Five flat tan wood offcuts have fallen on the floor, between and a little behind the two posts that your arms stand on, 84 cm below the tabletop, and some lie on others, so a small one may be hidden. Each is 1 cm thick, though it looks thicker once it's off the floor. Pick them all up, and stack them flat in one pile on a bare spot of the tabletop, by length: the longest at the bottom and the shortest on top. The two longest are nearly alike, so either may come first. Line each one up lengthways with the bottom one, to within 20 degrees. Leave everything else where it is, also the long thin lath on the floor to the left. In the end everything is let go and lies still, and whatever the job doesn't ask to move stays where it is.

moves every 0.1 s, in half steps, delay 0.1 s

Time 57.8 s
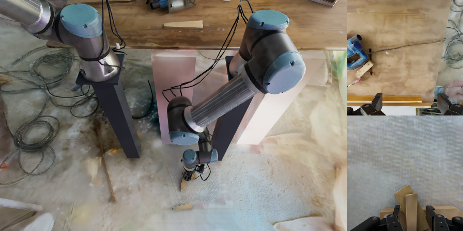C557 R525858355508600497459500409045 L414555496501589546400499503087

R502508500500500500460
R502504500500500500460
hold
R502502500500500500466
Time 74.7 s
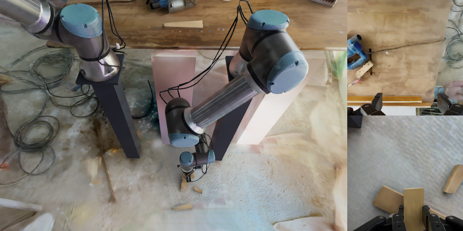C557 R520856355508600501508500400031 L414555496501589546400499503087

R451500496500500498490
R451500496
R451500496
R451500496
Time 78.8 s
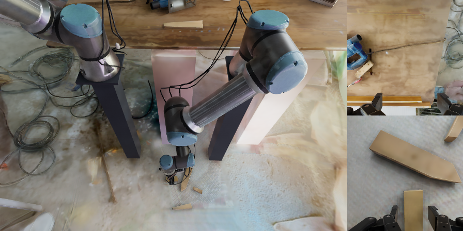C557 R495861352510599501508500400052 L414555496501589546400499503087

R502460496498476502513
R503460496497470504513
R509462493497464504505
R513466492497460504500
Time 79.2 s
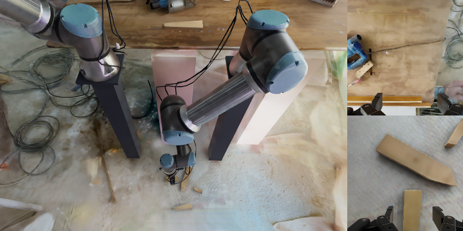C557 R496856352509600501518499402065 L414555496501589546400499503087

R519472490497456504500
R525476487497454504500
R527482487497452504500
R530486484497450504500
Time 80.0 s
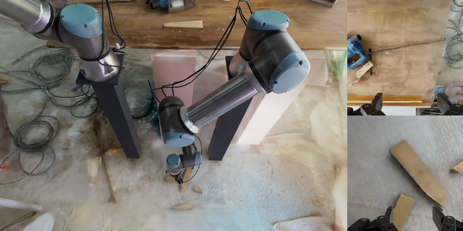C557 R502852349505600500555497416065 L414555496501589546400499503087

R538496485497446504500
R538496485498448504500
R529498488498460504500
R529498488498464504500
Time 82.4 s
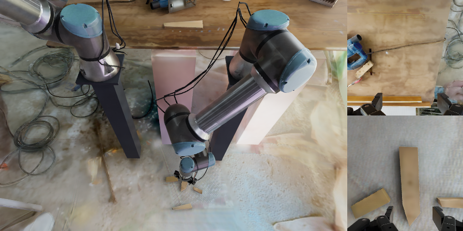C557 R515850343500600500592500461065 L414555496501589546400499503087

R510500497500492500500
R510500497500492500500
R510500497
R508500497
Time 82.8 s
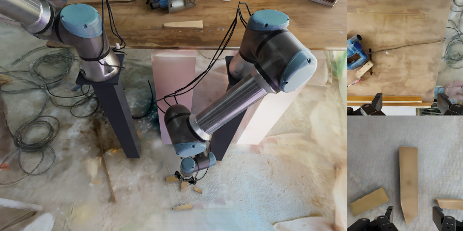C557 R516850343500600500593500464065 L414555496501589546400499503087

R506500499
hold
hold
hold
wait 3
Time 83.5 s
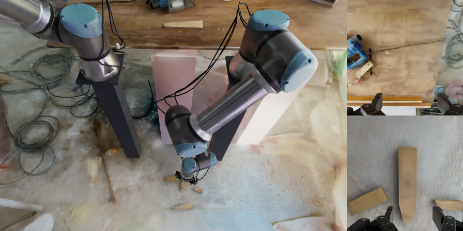C557 R517850343500600500594500465065 L414555496501589546400499503087

hold
R501504508
R506510517
R507516525
R510518531
R510520535
R513522537
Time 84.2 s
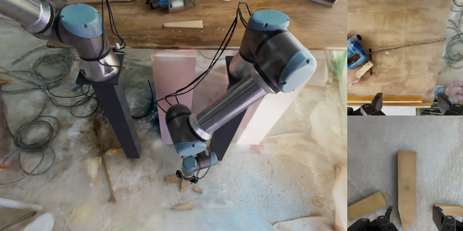C557 R518852346500600500594500465065 L414555496501589546400499503087

R513522537
R513524537
R510526533
R510530531
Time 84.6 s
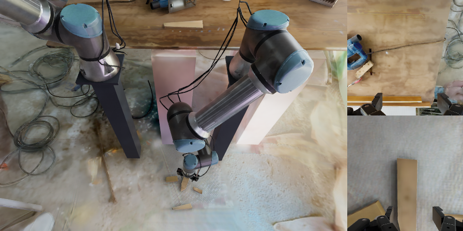C557 R520855351500600500594500465065 L414555496501589546400499503087

R507534523
R504538520
R503538512
R501538508
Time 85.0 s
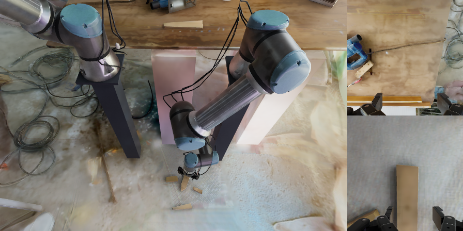C557 R521859353500600500594500465065 L414555496501589546400499503087

R500534504
R500532502
R498526502
R498520500
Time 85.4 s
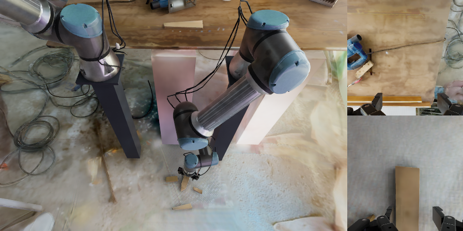C557 R521863354500600500594500465065 L414555496501589546400499503087

R498514500500500500460
R498508500500500500460
R498506500500500500460
hold
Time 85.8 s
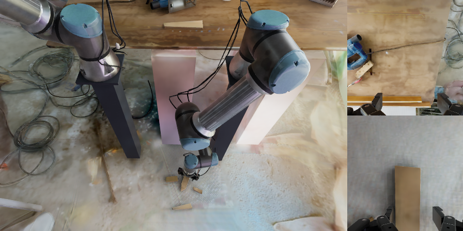C557 R521864354500600500594500465054 L414555496501589546400499503087

R498502500500500500460
R498500500500500500461
R500494500500500500461
R498494500500500500461
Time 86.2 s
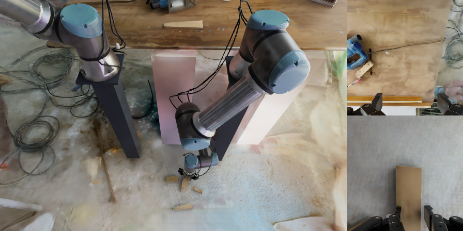C557 R521864354500600500594500465039 L414555496501589546400499503087

R498494500
R494496501
R494498501
R494498501
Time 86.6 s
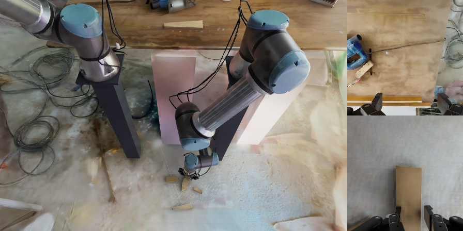C557 R521864354500600500594500465039 L414555496501589546400499503087

R494492499
R494484499
R496474498
R498468500
R498462500
R498460500
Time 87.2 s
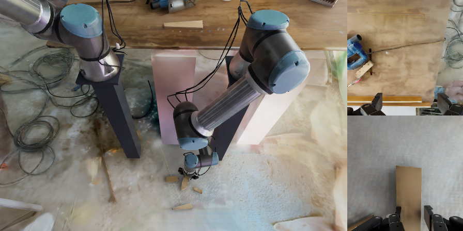C557 R521861354500600500594500465039 L414555496501589546400499503087

R498458500
R498456500
R500466500
R500476500
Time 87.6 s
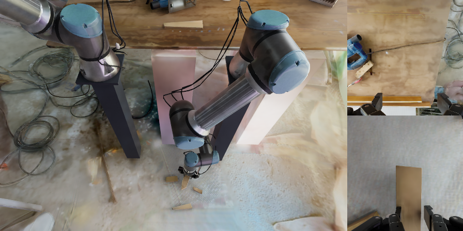C557 R521856354500600500594500465039 L414555496501589546400499503087

R500486498
R498494498
hold
hold
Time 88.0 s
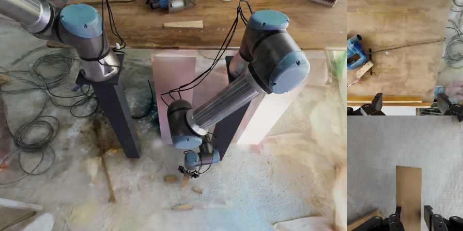C557 R521854354500600500594500465039 L414555496501589546400499503087

hold
hold
hold
hold
R504502502
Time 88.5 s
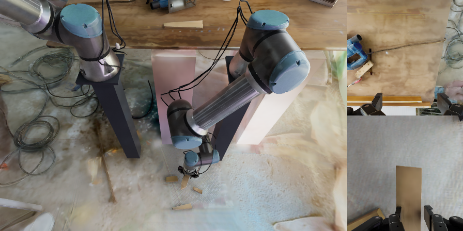C557 R520854354500600500594500465039 L414555496501589546400499503087

R506502501
R500498500
R486492498
R463480492500502500490
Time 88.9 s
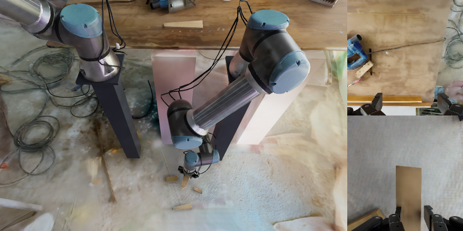C557 R521854354500600500594500465039 L414555496501589546400499503087

R434466488500504500490
R403448480500508500490
R378430475500510500490
R353410468500512500490
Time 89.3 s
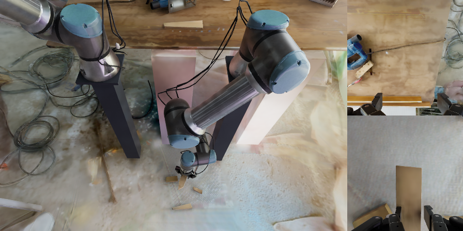C557 R513850352500600500593500463039 L414555496501589546400499503087

R334388462500514500490
R318366458500516500490
R307340453500516502490
R348370462500514502490
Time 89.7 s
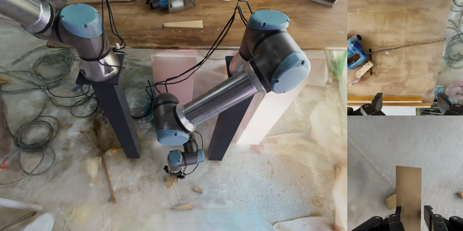C557 R493837348501600500591500458039 L414555496501589546400499503087

R348350460500514502490
R346328456500516500490
R335292452500518500490
R368326460498516500490
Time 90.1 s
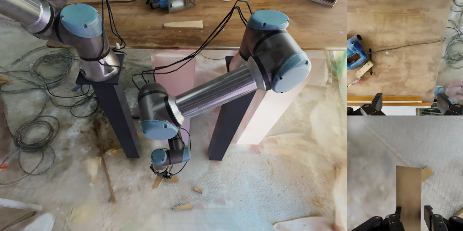C557 R474819343500600501588500452039 L414555496501589546400499503087

R370302457498516500490
R378276456498518500490
R405318465500514500490
R407284463500518502490
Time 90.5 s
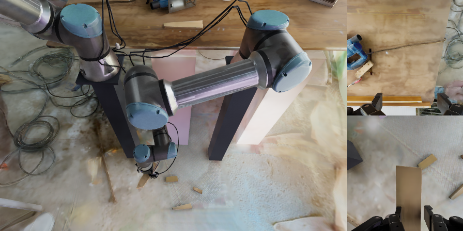C557 R459795338500600500584500446039 L414555496501589546400499503087

R417258462500520502490
R438302471500516502490
R444270469500518500490
R460248471500520500490
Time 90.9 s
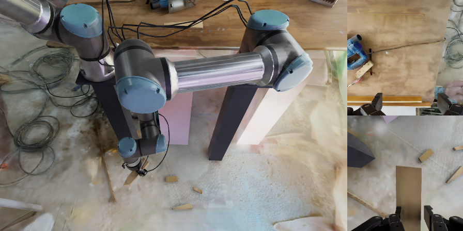C557 R450770334500600500580500440039 L414555496501589546400499503087

R473294477500516500490
R487268477500518500490
R506250481500520500490
R510298485500516500490
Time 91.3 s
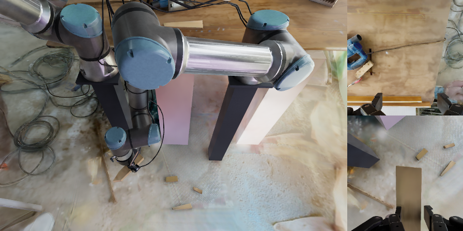C557 R446743331501600500575500434039 L414555496501589546400499503087

R527278489500518502490
R547266492500520502490
R572248497500522502490
R562298498500518500490
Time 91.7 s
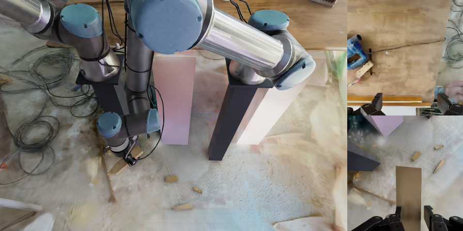C557 R450716329500600500570500428039 L414555496501589546400499503087

R581300504500518500490
R600306510500520500490
R621302513500520500490
R639304519500522500490
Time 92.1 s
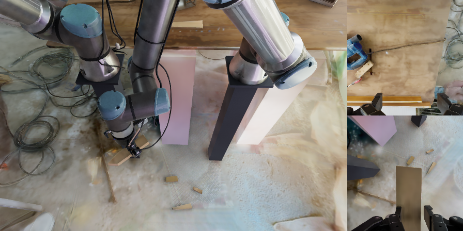C557 R460691330500600500564500423039 L414555496501589546400499503087

R652316524500522502490
R659336529500522502490
R659358531500522502490
R655382533500520500490
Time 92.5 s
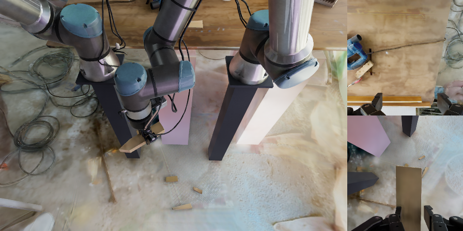C557 R477670333500600500557500418039 L414555496501589546400499503087

R647404534500518500490
R639422533500516500490
R625440531500514500490
R610454527500512500490
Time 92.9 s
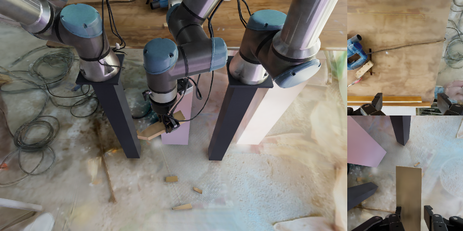C557 R495658337500600501550500414039 L414555496501589546400499503087

R593466523500510500490
R575476517498508500490
R554484514498506500490
R535490508
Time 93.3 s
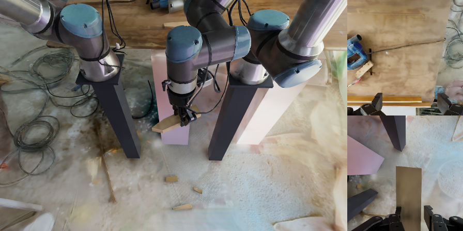C557 R505654339500600500547500412039 L414555496501589546400499503087

R521494506
R510496503
R504498502
hold
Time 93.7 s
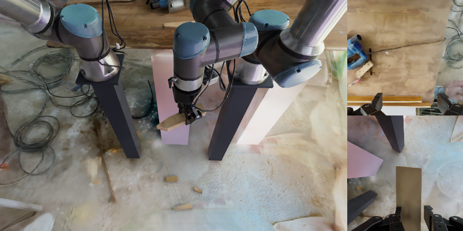C557 R507654340500600500546500411039 L414555496501589546400499503087

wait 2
R497500504
R486498516500502500490
R468496534500506500490
R447494559500508500490
R428490585500512500490
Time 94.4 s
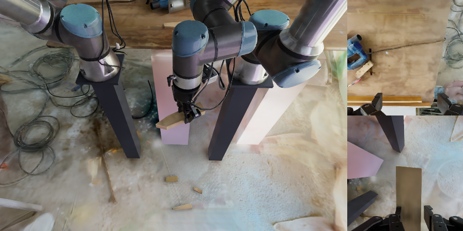C557 R506653342500600500544500410039 L414555496501589546400499503087

R409486616500514502490
R399484645500518502490
R397480676500520502490
R400478706502522500490
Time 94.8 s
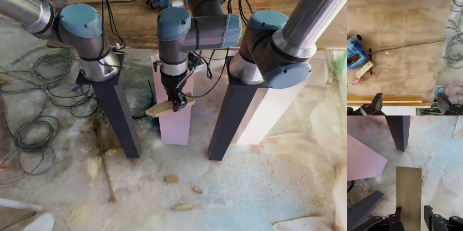C557 R495652356500600500539500408039 L414555496501589546400499503087

R410476733502524500490
R427474757500526500490
R450480704500520500490
R468480715500522500490
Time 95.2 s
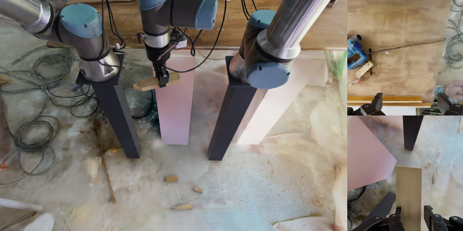C557 R484649384500600500529500404039 L414555496501589546400499503087

R489478727500522500490
R508476751500524500490
R515480702500520500490
R534480711500520500490
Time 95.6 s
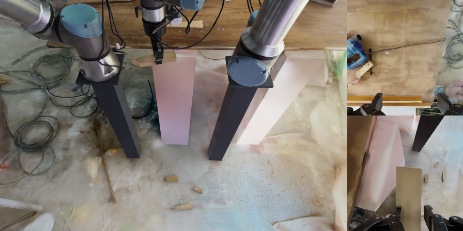C557 R483647411500600500520500402039 L414555496501589546400499503087

R554478713500522500490
R576476724500522500490
R596476728500524500490
R611476716500522500490
